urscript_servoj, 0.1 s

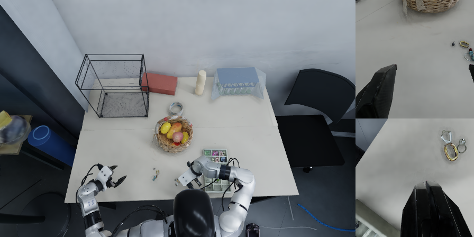R joints -84 -49 76 -16 21 33 66, 214 -24 62, -22 27 -94, 81 58 -2, 0. L joints 12 75 30 13 -48 12 -71, 249 304 144, 61 -61 -50, -70 -71 1, 63. Camera 23 56 1056, 48 -3 -88, -4 -100 1
servoj([-1.4708, -0.8505, 1.3314, -0.2755, 0.3700, 0.5708, 1.1488]) # right
rq_move(255) # right
servoj([0.2170, 1.3142, 0.5184, 0.2336, -0.8430, 0.2029, -1.2348]) # left
rq_move(58) # left

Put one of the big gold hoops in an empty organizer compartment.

servoj([-1.4642, -0.8403, 1.3156, -0.2932, 0.3965, 0.6515, 1.1094]) # right
rq_move(139) # right
rq_move(55) # left
